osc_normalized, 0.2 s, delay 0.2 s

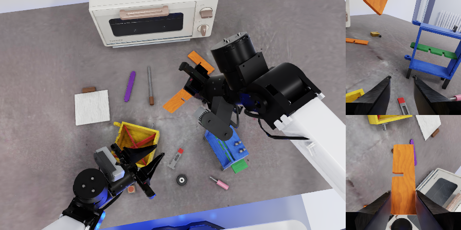R 399 -66 233, 41 45 -80, 42 68 60, 29. L 295 34 115, 50 -85 -17, -83 -52 19, 27. Camera 153 10 764, 34 -4 -94, -14 -99 0

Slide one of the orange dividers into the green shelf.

[-0.137, 0.041, -0.037, -0.180, -0.157, 0.281, 0.62, 0.000, 0.000, 0.000, 0.000, 0.000, 0.000, 0.38]
